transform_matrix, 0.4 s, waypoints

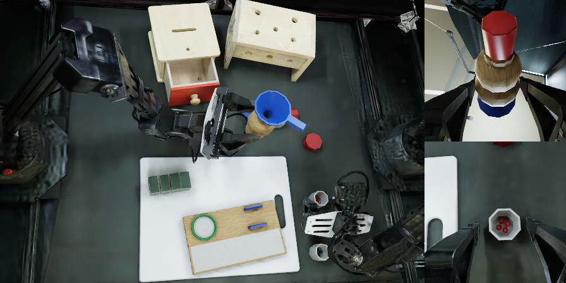R -116 -212 26, 69 -2 -72, -3 -100 0, 57. L 8 -19 217, -21 -82 53, 97 -26 -1, 52. Camera -252 200 863, 32 -18 -93, -6 -98 17
right matrix: 0.721 -0.035 0.692 -0.116 -0.028 -0.999 -0.022 -0.212 0.692 -0.004 -0.722 0.026; gripper: 0.057
left matrix: -0.146 0.966 -0.214 0.008 -0.515 -0.259 -0.818 -0.019 -0.845 -0.009 0.535 0.217; gripper: 0.052

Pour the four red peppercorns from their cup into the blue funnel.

right matrix: 0.716 -0.034 0.697 -0.115 -0.021 -0.999 -0.027 -0.213 0.698 0.005 -0.716 0.022; gripper: 0.023
left matrix: -0.147 0.966 -0.214 0.008 -0.515 -0.259 -0.817 -0.019 -0.844 -0.010 0.536 0.217; gripper: 0.039
